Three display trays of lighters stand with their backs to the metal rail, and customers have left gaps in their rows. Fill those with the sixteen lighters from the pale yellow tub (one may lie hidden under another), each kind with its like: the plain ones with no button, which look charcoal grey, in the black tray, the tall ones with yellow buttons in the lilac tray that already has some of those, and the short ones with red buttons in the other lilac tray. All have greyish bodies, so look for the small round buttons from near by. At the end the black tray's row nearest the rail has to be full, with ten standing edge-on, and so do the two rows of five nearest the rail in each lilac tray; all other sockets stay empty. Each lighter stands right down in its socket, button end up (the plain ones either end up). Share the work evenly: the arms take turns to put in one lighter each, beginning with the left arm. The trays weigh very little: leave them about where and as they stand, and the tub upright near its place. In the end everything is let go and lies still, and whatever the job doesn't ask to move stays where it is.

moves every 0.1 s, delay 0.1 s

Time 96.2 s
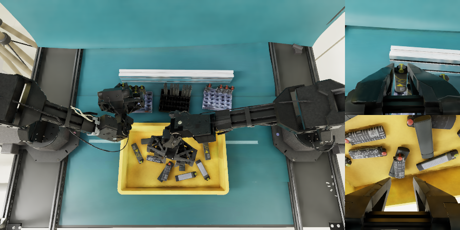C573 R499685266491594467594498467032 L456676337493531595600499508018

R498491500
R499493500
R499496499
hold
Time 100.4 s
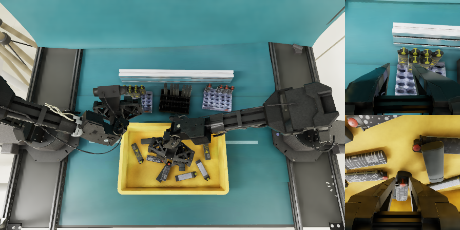C573 R498697266488594467594500466019 L456673324494557582600501506031

L500490476489500499500
L500491481492500499500
L501492484494501499500
L501493487495500499500
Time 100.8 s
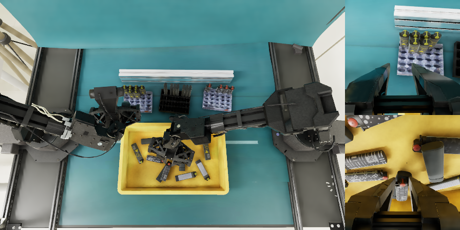C573 R498697266488594467594500466019 L456670315494568574600502506031

L501494489495501499500
L501495490496501499500
L501495491496501499500
L501495491496501500500
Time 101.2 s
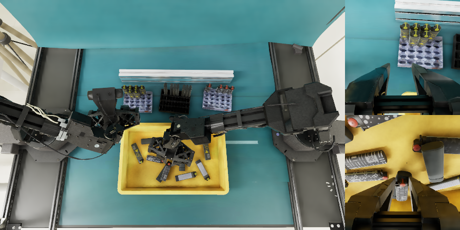C573 R498697266488594467594500466019 L456669312495571571600501506031

L502494492496500499500
L502495495
L502496497
L501497499
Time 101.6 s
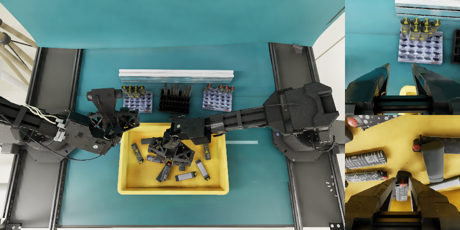C573 R498697266488594467594500466019 L456668310494573568600502506031

L501497499
L501497499
L501497499
L502498500
hold
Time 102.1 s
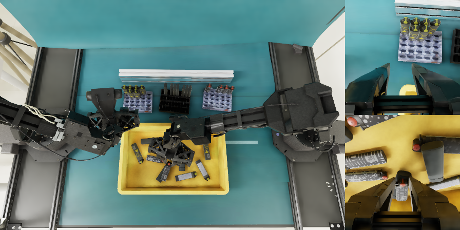C573 R498697266488594467594500466019 L456668309495573568600501506031

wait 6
R500492500
R500484501
R504478505506499499490
R506474509513498498490
R515465520518497498490
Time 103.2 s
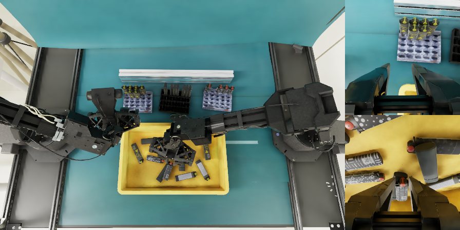C573 R501695268493596474594497466019 L456668309495573568600501506031

R525460527520496498490
R528461531518496499490
R530468531516497498490
R529473530514498498490
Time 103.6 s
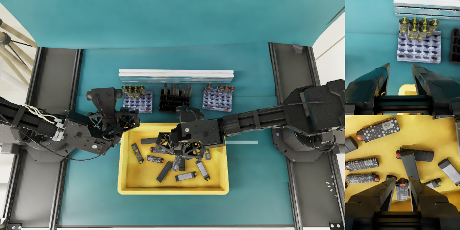C573 R509686276497600493596501470019 L456668309495573568600501506031

R519480520509499499490
R519481520509499499490
R524481524510499499490
R529477528512499498490
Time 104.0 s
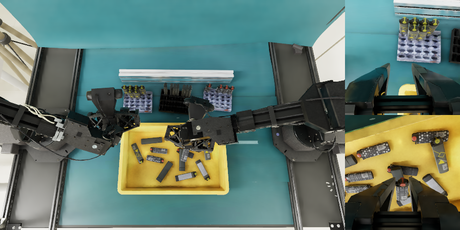C573 R516680283500600505596501473019 L456668309496573568600501506031

R520483520509499499490
R520484522510500499490
R524483525512499498490
R528480530514499498490
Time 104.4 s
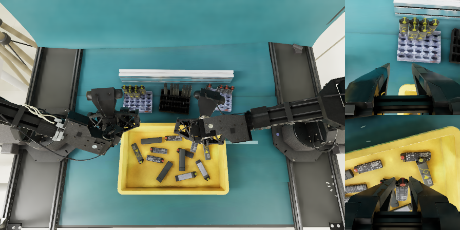C573 R524675290502598517597502475019 L456668309496573568600501506031

R529480530515498497490
R527482528516498497490
R524486524515498497490
R515490516510499498490
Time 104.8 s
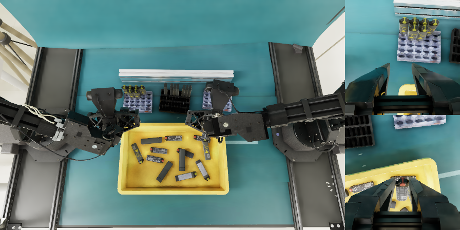C573 R533670299505594534597502478019 L456668309496573568600501506031

R512493514510499498490
R512493514511499498490
R513493513511498497490
R511494512510498498490
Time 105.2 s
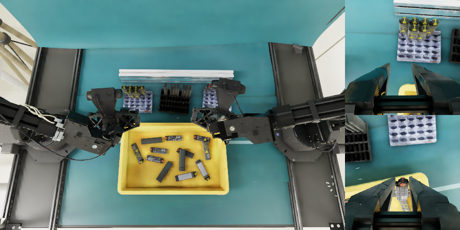C573 R537668304507589544598502480019 L456668309496573568600501506031

R508495509508499498490
R507496509509499498490
R507496509512499497490
R508498509514498497490
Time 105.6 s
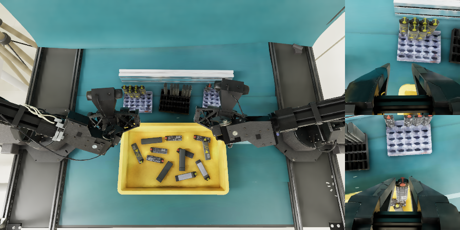C573 R540666307509583554598502481019 L456668309496573568600501506031

R506499508511498497490
R504501507514498495490
R504502508518498494490
R503502506514498495490
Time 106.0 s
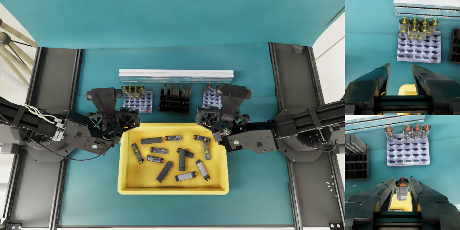C573 R541666308509576565599502483019 L456668309496573568600501506031

R502501504507499497490
R502501504503500499490
R502501505
R502501504
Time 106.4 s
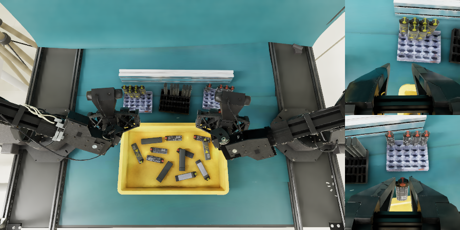C573 R541666308510571570599501486019 L456668309496573568600501506031

R501501504
R501501503
R502501502
R501501502
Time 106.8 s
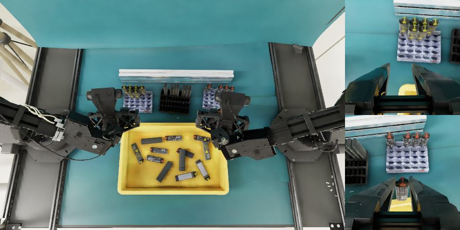C573 R541666309510569571599501486019 L456668309496573568600501506031

hold
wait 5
R501499515505500499490
R502499531510501498490
R503500534511501497490
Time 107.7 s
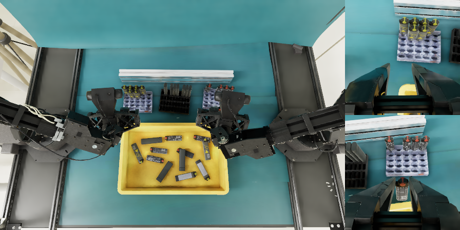C573 R542666312511567574599500485019 L456668309496573568600501506031

R502504536513501498490
R500507533513500498490
R500509529512499498490
R500507523509499498490
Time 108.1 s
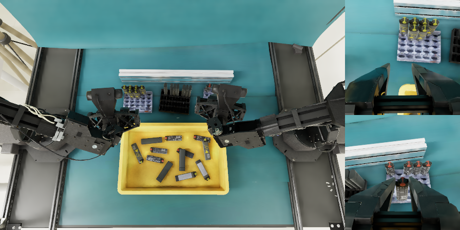C573 R542668326514553584599500484019 L456668309496573568600501506031

R501505519508499499490
R501503516508499499490
R501503513507499499490
R501502511506499499490
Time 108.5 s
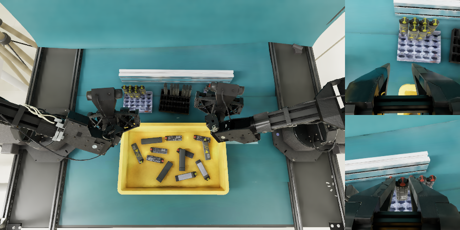C573 R542669332514544589599501484019 L456668309496573568600501506031

R501502509505500499490
R502502509505500499490
R502502509505500499490
R502501508504500499490
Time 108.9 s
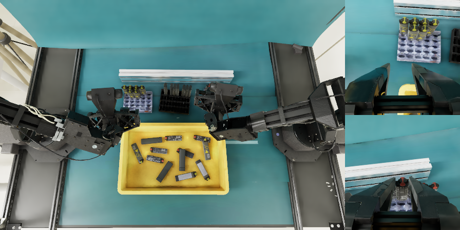C573 R543670335514538591599501484019 L456668309496573568600501506031

R501500506503500499490
R501500503
hold
hold
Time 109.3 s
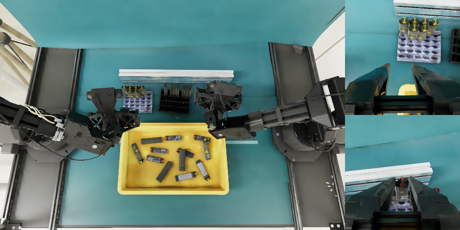C573 R543670336514536592599501484019 L456668309496573568600501506031

hold
R502507503
R502512505
R502512504
R501510504
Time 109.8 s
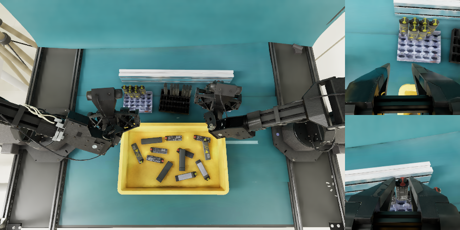C573 R544673338515536592599501484019 L456668309496573568600501506031

R500508504
R500508504
R500508503
R500509501
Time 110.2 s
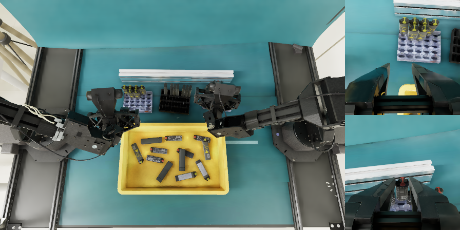C573 R544675339514536592599501484019 L456668309496573568600501506031

R500509501
R500509501
R500507500
R500505500
